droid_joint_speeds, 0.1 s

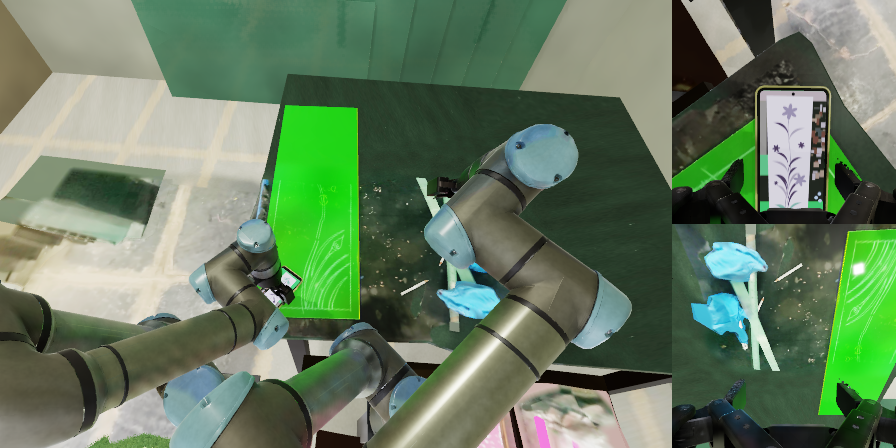R joints 44 -127 110 -96 -71 -40, 373 -285 420, 49 -2 -87, 2 100 -2, 88. L joints 48 -104 148 -134 -90 -7, 295 129 38, 0 0 -100, 57 82 0, 87. Camera -81 -40 989, 54 0 -84, 5 -100 3

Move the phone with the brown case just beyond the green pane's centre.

[0.00, 0.00, 0.00, 0.00, 0.00, 0.00, 0.00, 0.03, 0.04, 0.01, -0.03, 0.00, 0.02, 0.00]
